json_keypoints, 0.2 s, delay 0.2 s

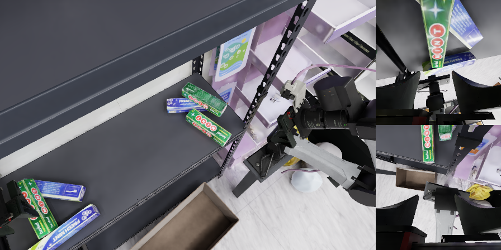R 29 -371 182, 63 25 -73, 24 -96 -12, 87. L 257 382 113, 5 -20 -98, -5 -98 20, 76. Camera -60 40 795, 38 -27 -88, -58 -81 0
{"right": {"points": [-47.3, -401.1, 270.2, 15.8, -319.3, 189.0, 41.6, -422.3, 175.8]}, "left": {"points": [251.0, 406.6, 230.7, 254.3, 335.6, 122.8, 259.3, 429.3, 103.7]}}

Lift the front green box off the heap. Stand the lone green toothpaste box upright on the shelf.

{"right": {"points": [-28.0, -395.8, 283.1, -3.5, -292.8, 205.3, 49.6, -381.6, 177.9]}, "left": {"points": [251.9, 406.5, 232.6, 255.9, 335.7, 124.7, 261.1, 429.2, 105.8]}}
